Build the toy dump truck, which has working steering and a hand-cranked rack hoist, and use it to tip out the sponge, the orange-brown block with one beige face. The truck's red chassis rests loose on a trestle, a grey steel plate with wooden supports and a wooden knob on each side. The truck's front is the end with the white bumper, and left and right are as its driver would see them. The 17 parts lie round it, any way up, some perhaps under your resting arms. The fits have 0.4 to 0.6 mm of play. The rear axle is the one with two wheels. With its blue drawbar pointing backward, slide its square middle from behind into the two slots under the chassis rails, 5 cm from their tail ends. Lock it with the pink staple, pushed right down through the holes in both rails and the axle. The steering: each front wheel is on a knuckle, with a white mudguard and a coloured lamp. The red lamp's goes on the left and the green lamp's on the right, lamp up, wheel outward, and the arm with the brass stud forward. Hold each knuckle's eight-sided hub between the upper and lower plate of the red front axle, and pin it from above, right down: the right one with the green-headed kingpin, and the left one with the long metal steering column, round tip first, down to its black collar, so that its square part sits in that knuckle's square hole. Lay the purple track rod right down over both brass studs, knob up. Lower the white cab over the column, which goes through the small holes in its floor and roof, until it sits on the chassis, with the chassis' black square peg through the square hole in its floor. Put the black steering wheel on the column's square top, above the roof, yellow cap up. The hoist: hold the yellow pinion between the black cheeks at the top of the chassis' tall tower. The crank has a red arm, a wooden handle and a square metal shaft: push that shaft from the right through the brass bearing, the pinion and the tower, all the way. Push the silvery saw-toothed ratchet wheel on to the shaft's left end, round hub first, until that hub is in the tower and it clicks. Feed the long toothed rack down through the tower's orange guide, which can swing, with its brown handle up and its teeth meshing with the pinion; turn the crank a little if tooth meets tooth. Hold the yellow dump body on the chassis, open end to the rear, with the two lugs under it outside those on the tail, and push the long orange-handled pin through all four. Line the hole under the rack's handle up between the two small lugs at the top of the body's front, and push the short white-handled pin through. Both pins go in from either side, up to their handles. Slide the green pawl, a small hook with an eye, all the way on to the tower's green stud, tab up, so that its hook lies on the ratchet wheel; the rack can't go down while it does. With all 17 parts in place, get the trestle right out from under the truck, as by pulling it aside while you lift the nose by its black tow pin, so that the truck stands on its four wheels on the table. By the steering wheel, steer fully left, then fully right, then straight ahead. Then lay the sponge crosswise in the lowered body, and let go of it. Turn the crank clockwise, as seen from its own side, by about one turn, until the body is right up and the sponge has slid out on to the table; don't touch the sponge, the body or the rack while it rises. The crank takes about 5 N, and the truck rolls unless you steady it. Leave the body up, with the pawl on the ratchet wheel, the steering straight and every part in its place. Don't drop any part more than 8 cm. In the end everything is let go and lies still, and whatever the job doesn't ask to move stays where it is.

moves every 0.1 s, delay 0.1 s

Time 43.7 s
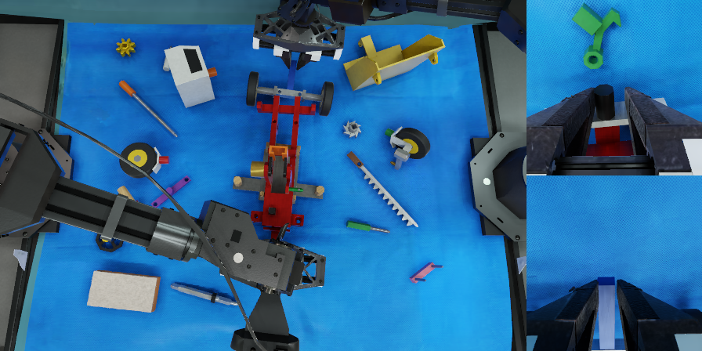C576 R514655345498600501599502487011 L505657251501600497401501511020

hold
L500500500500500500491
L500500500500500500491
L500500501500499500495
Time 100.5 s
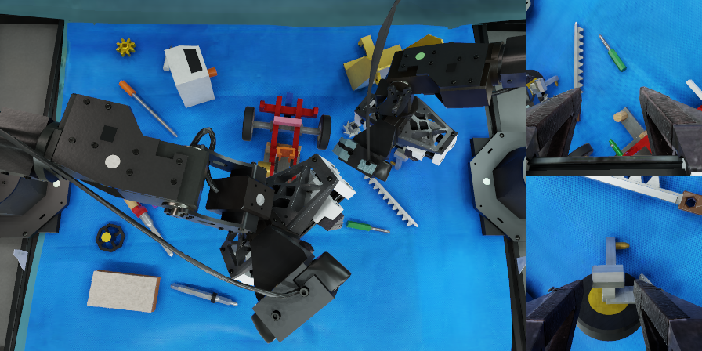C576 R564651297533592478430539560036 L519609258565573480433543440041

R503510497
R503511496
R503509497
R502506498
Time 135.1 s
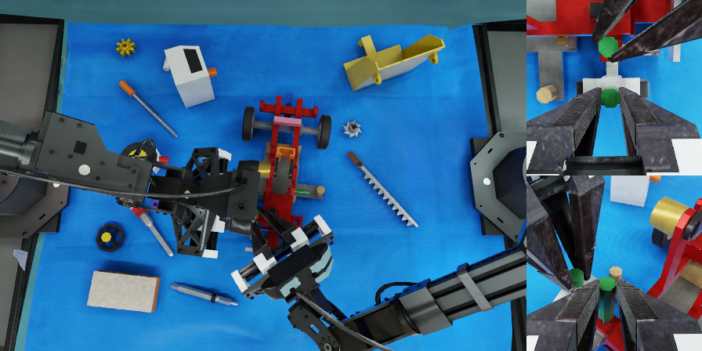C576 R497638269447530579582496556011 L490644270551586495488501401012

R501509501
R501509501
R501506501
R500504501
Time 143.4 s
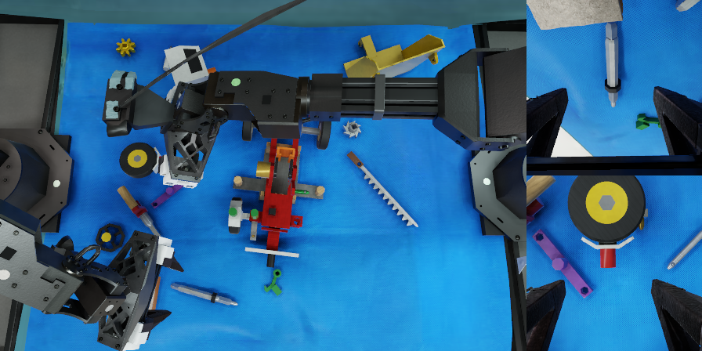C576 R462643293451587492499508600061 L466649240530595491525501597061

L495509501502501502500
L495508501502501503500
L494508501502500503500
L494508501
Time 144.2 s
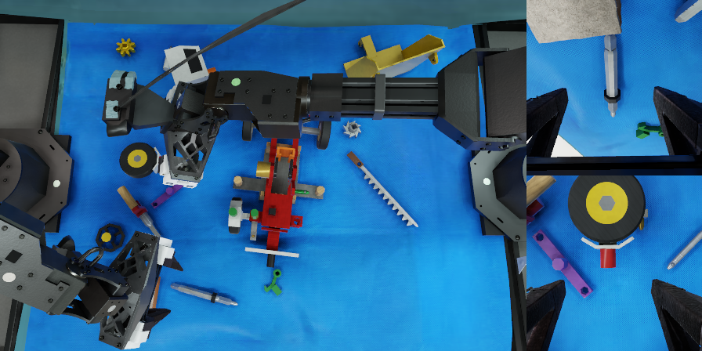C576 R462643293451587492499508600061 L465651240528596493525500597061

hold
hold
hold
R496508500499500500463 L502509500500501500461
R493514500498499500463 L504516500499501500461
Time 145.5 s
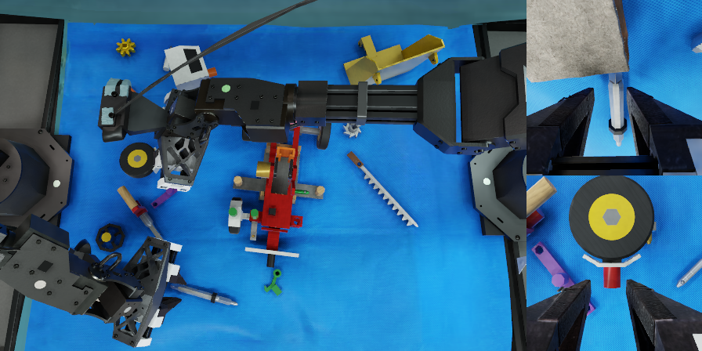C576 R458648292450586490497510599025 L466660239527596493527500596023

R494516500 L506506502
R495513500 L505503502
R497511500 L505500502
R498509500 L504500503
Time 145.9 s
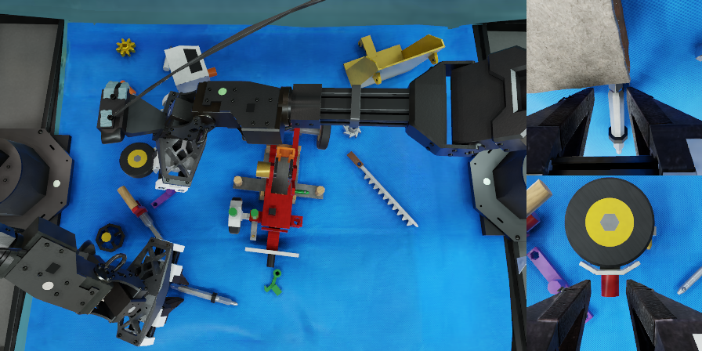C576 R457649293450586490497510599025 L467662239527596493527500596023

R499510500 L505499503
R500507500 L504500503
R500505501 L504500503
R499502500 L503500503
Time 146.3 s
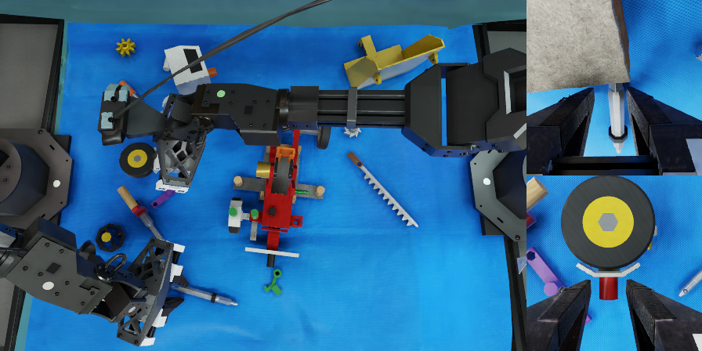C576 R457652293451587490497510599025 L467662239527596493527500596023

R500501500 L503500503
L503499502
L503499502
L503500503
L503499502
L503500502
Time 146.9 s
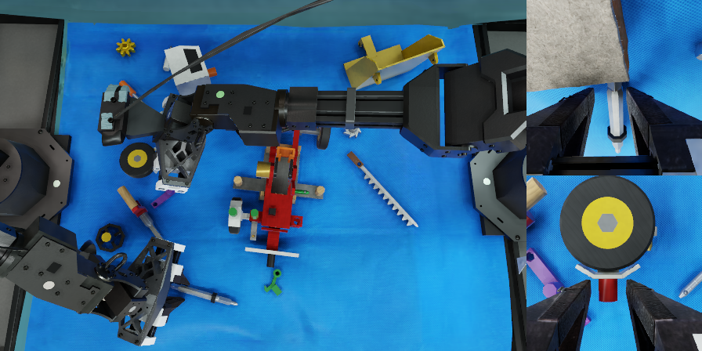C576 R456652293451587490497510599025 L467662239527596493527500596023

L502500502
L502499501
hold
R501501499500500500475 L501500501500500500477
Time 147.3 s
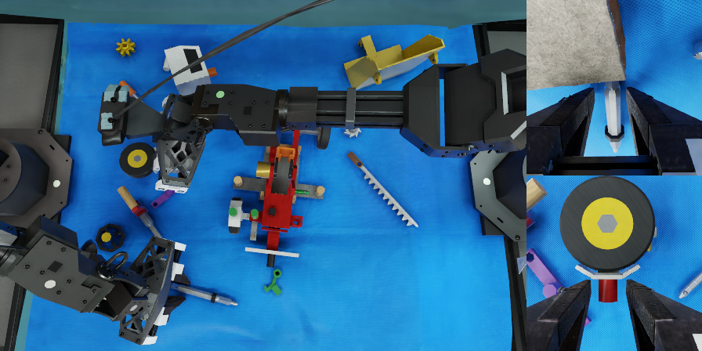C576 R456652293451587490497510599025 L468662239527596493526500596023

R500500500500500500475 L501500501500500500477
R500499500500500500488 L500499499499501500490
R500500499500500500488 L499499498500501500490
R500500499500500500488 L499499498500501500490
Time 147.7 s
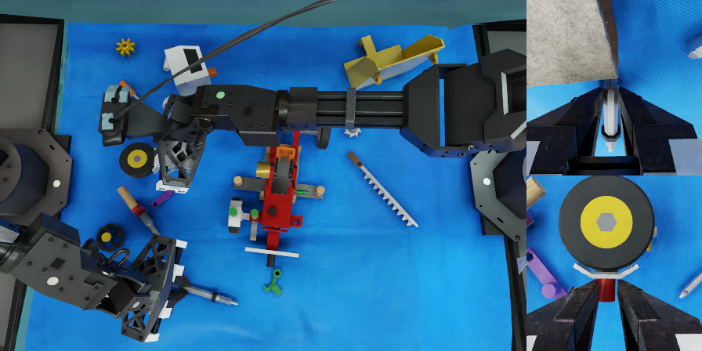C576 R456652293451587490497510599012 L468662240527596493525500597010

L499498497
L499498497
L499498497
L500498498
L499499498
L499499498
L500499498
L500499498
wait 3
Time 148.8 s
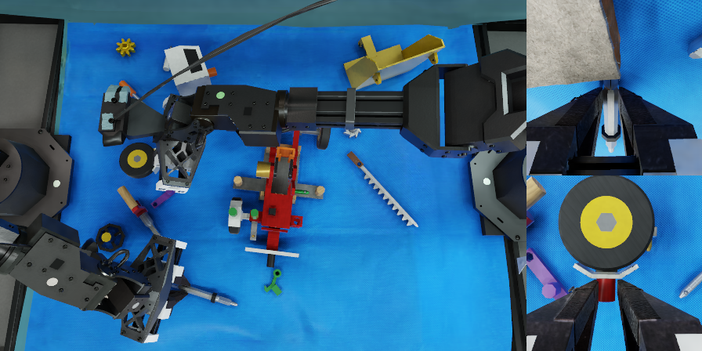C576 R456652293451587490497510599012 L468662240527596493526500597010

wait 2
R503480500 L501483501498498499490
R505461501499501501490 L502467501498497498490
R509449500498503503490 L504465501494494497490
R512445502497505505490 L506474503492491496490
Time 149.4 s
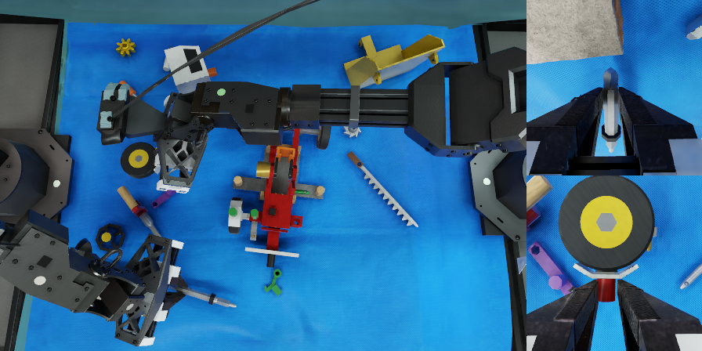C576 R458648292452587490498511599012 L468656239528596491524502597010

R515448501495507506490 L508480504490489496490
R512465501496505504490 L506488506493491498490
R514467502495507504490 L505491508493490498490
R518466502493510505490 L505492508491488498490
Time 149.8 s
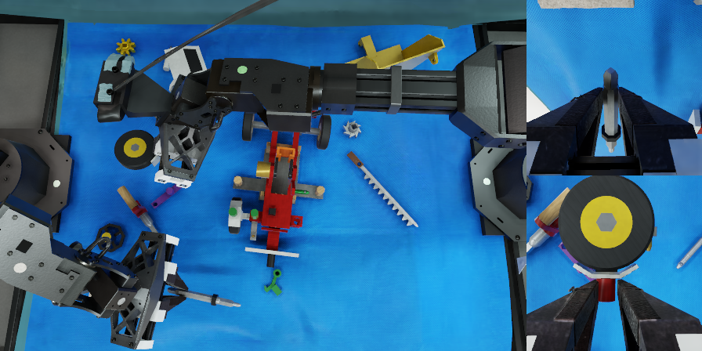C576 R462633291447584489504515599012 L470649239533593485517510598010

R521460501491511506490 L506490508490487497490
R522459501490512507490 L506490508489485498490
R523461501489513507490 L507488508488484497490
R518468502491511506490 L506491508490487498490
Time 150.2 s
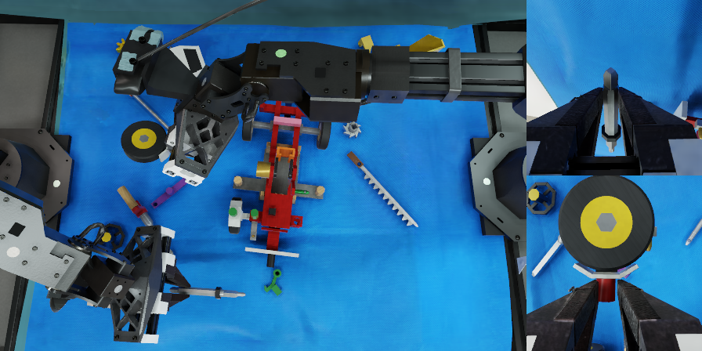C576 R469621290441580488516526595012 L471646240539590479503521598010

R520470501490512507490 L507491508489486498490
R523470500488513507490 L508490509487483498490
R516478501491510505490 L506493508490487498490
R517478501491510506490 L507492509490486498490
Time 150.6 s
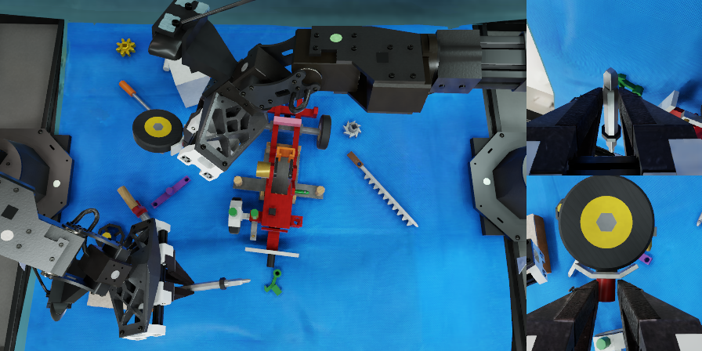C576 R476610289434574487527540588012 L473642242545585474490534593010

R520479500488512506490 L508491509487484498490
R522475499485514507490 L509489510485482497490
R523476498484514507490 L510489511484481497490
R522481498484514507490 L511489511484481498490
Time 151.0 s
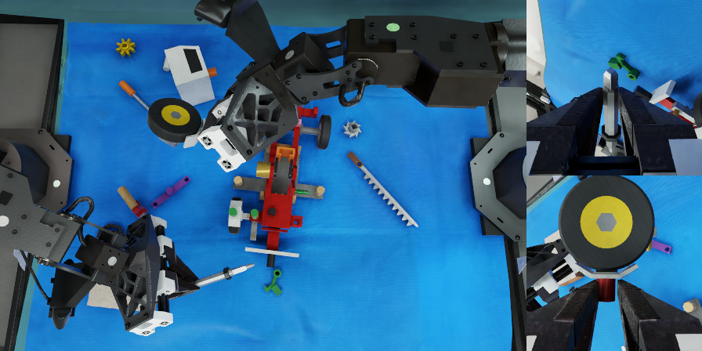C576 R483601288426566487536555575012 L476638243552580470476548584010

R521485498484514507490 L511489511483481498490
R520488497484513506490 L511490511483480498490
R519491495483512506490 L511491511483480498490
R518495496483512505490 L511491511484481498490
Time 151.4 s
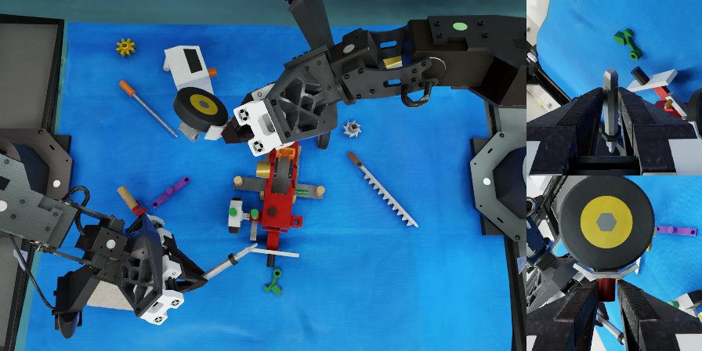C576 R491594287419557487542572555012 L479635245561572467462564567010

R517498496483512504490 L511491511484481498490
R516502496482512503490 L512491512483481498490
R516504496482511503490 L512492512484482498490
R515505495482511503490 L512492512483482498490
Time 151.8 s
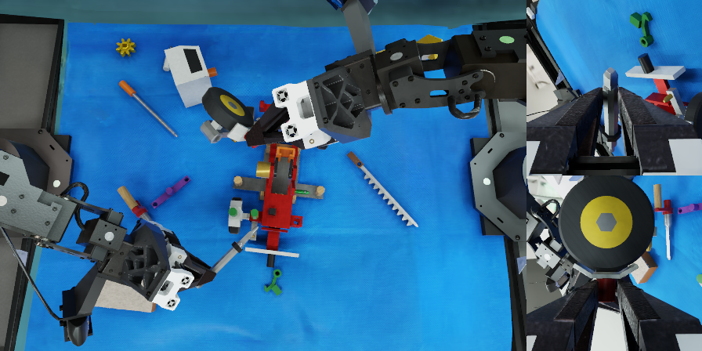C576 R498592285414549488544585530012 L482632247570564467452576544010

R515506495482511503490 L512493512483481498490
R515507495482510503490 L511494512483481499490
R514507496482510503490 L512494512483481499490
R514508496482510503490 L512496512483481499490
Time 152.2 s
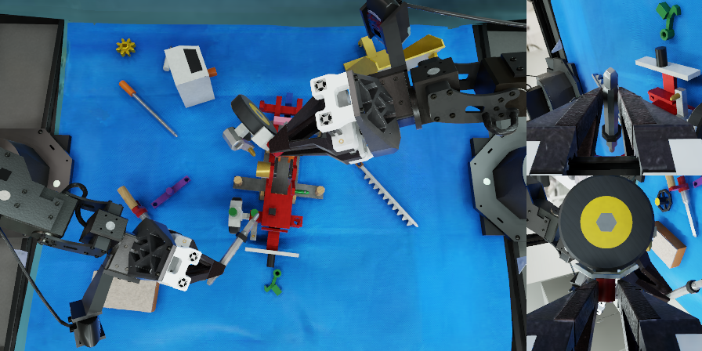C576 R504591283410542489542591502012 L486628249578555469448584518010

R515508496482510503490 L512497512483481499490
R515509495481510502490 L512498511483482499490
R515509495481509502490 L512498510483482499490
R514509496481509502490 L512496509483483498490
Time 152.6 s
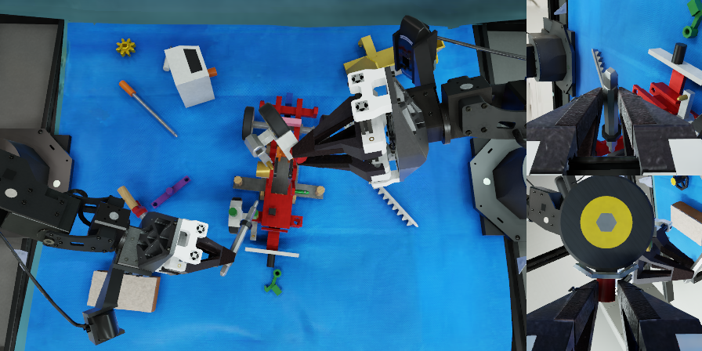C576 R511591282406534491535590474012 L490626252585547476450586490010

R514510496481509502490 L512495507483484497490
R515510495481508503490 L513493507483484496490
R514510495481507503490 L514492507483484496490
R514510494481506503490 L514492508484483496490
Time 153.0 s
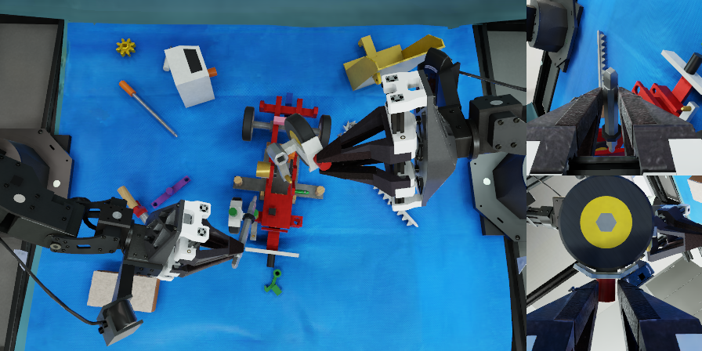C576 R518591280404527494526581448012 L493624255590540484457582463010

R514511495483505503490 L514491508483483496490
R514512495483505502490 L514492508483483496490
R514512494483505502490 L514492508483484495490
R513515493482505501490 L514492508483484495490
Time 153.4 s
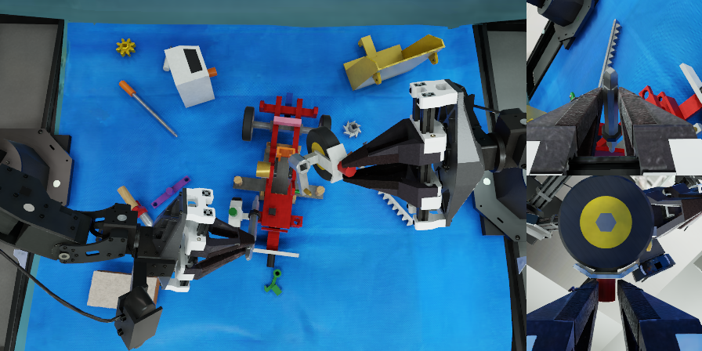C576 R524592278402520495517566427012 L497621257594533495470574440010

R512519494481505500490 L513492507484484495490
R511525494480505498490 L513492507484484494490
R510527494480506497490 L513492507484484494490
R509533493481506496490 L513495508484483494490
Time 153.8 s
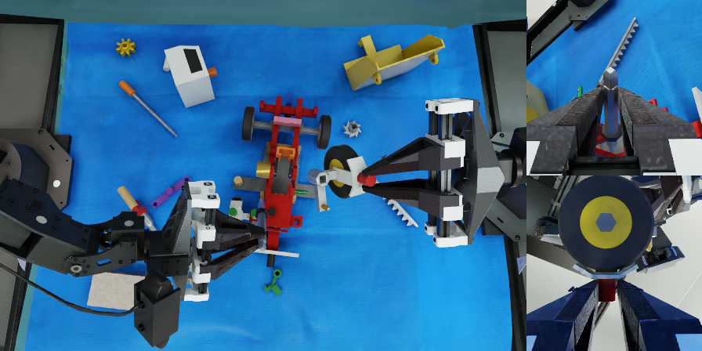C576 R530595276401516497510544411012 L501619258596528507487562422010

R509537492481505495490 L514495508484483494490
R508544492481506492490 L513496507485484494490
R507550492482506490490 L512496507485484493490
R503540495490504492490 L509497505490489495490
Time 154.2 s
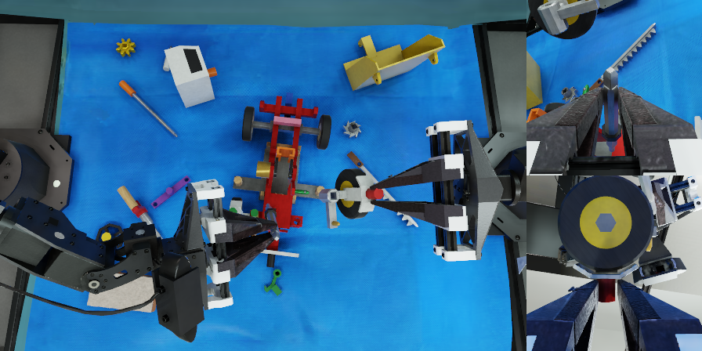C576 R534604272402519499504518402012 L505618261595524521508545411010

R502542496494504491490 L508498505492490496490
R501547496494505490490 L508498505492490495490
R502552493493506489490 L508498505491489495490
R501553494495506488490 L508498505491489495490
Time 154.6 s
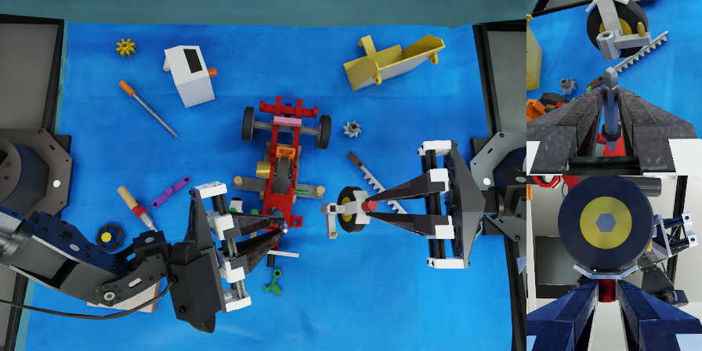C576 R536616270403526502499504400012 L507618262593522530522534408010

R500554495497506487490 L508498505491489495490
R500556497499506487490 L508499505491489495490
R500544499500504490490 L507499504494492496490
R497540499502503490490 L507499504494492495490
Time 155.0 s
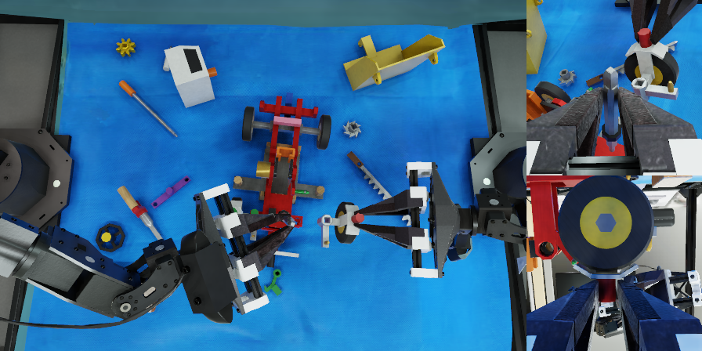C576 R536630268407537506492497400012 L510618263589522539534523409010

R496541500504503490490 L507500505493490495490
R494538500504503491490 L507500505493490495490
R495528499503502493490 L506499502495493496490
R494521501503501495490 L507501504493490495490
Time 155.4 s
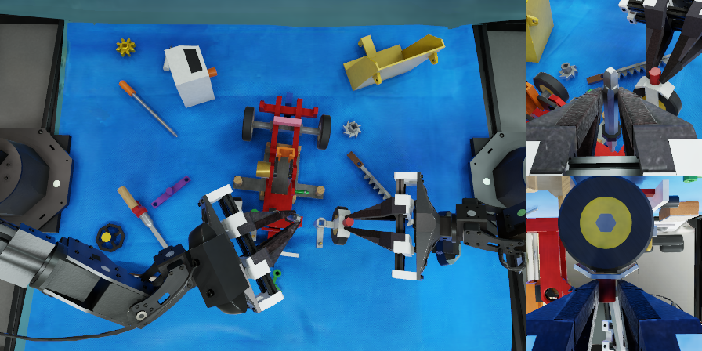C576 R536640268411544510488499401012 L512618264586522547545513412010

R494519502503501495490 L509502506490486493490
R493516502503501496490 L508505505492488494490
R493513503503501496490 L506506505495491496490
R493511505503501497490 L505506504497494497490
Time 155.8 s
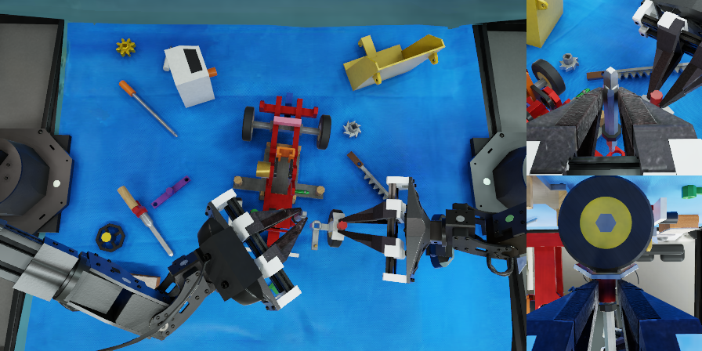C576 R534643267412546511488500401012 L514620265580522556557502418010

R494511505503501497490 L504506503498495497490
R496511505502501497490 L503505502499497498490
R498511504502500497490 L502505503
R499511504503500497490 L501504502
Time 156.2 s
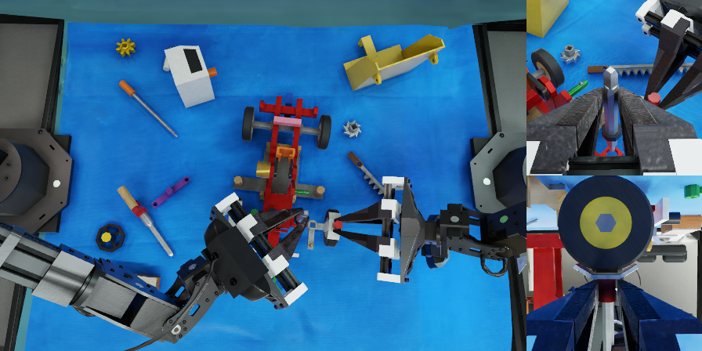C576 R532643267412547512487500401012 L515624266577523559561498421010

R499511504503500497490 L501500502
R499510504502501497490 L501499502
R499507503 L501498502
R500504502 L501498502
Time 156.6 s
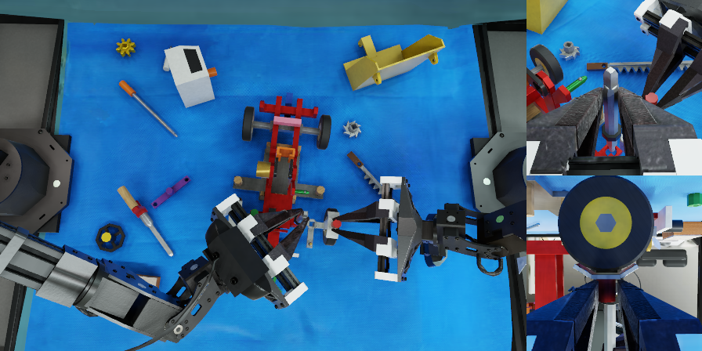C576 R532645268413548512487502401012 L515625266577523559561498421010

R500502501 L501498502
L501498502
L501498502
L501499502
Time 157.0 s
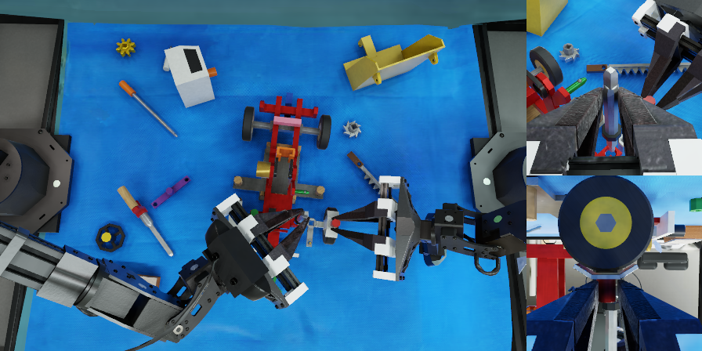C576 R532645268414549513487502401012 L516624266578522559561498421010

hold
hold
R498500500
R496500500500500501490
R494500500
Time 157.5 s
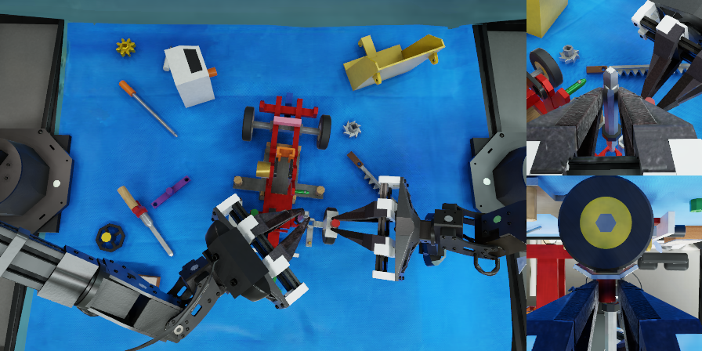C576 R532646268414549513487503401012 L516624266578522559561498421010

R493500501
R493499502
R493499501
R495499501
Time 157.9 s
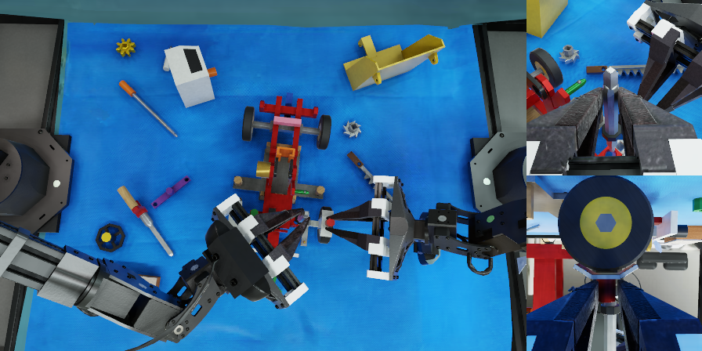C576 R530646268413548513487503401012 L516624266578522559561498421010

R497499500
hold
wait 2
R497499501
R494499501
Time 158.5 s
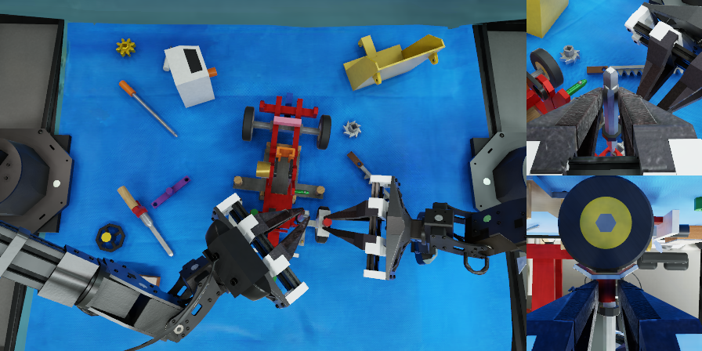C576 R529646269413548513487503401012 L516624266578522559561498421010

R492499501
R491499502499501501490
R494499501
R497500500
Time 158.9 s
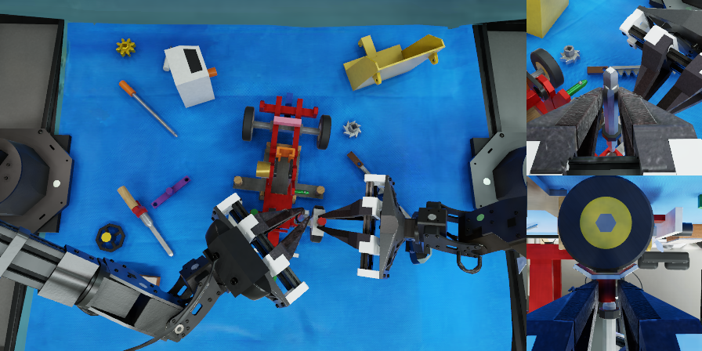C576 R526646269413548513486503401012 L516624266577522559561498421010

hold
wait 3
L500502501
R500500500498500501490 L500505502499499501490
L500505502
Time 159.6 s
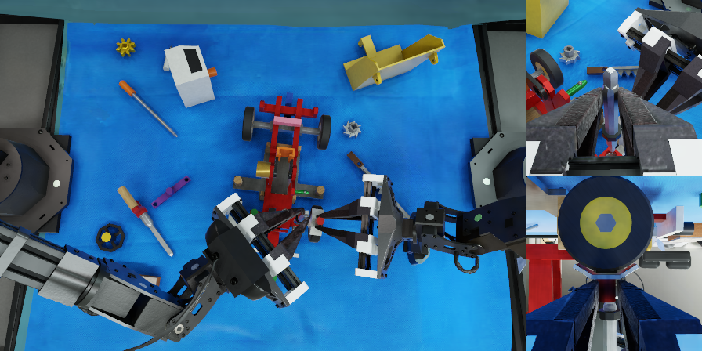C576 R526646269413548513486502401012 L516624266577522559561498421010

L500504502
L500502501
hold
hold
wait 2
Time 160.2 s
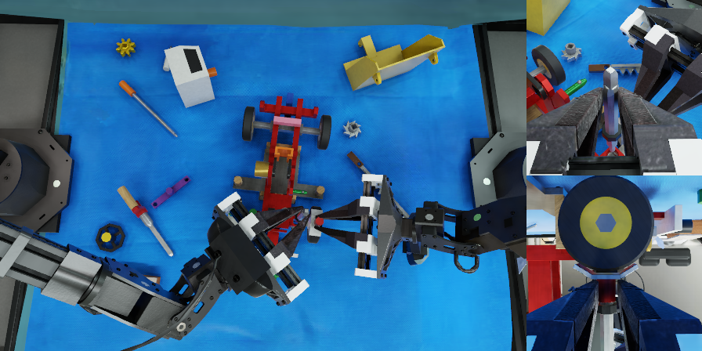C576 R526646269413547513486500401012 L516625267577523560562498421010

hold
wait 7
L500501499
L500503498
L500503498
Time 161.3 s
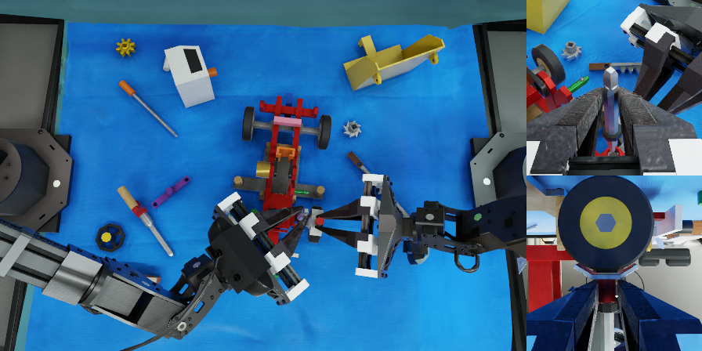C576 R526646269413547513486501401012 L516626267577523560562498421010

L500503498
L500503498
L500503498
L499502498
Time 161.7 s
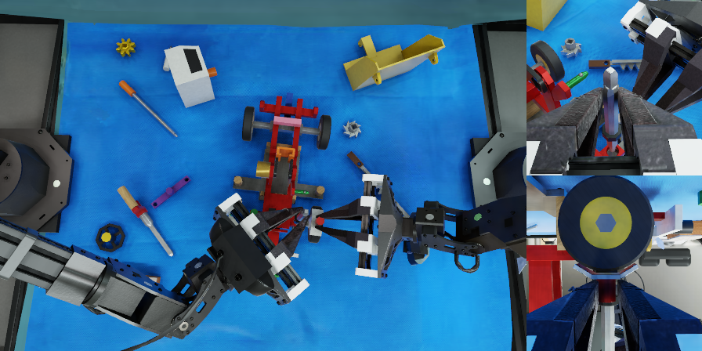C576 R526646269413547513486500401012 L516627267577523560562498422010

L499502498
L499505498
L499507498
L499507498
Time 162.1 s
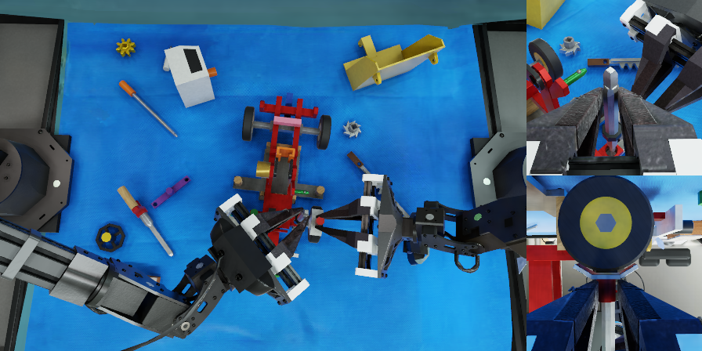C576 R526646269413547513486500401012 L516628266577523560562498422010

L498508499
L498510499
L498511499
L498514499
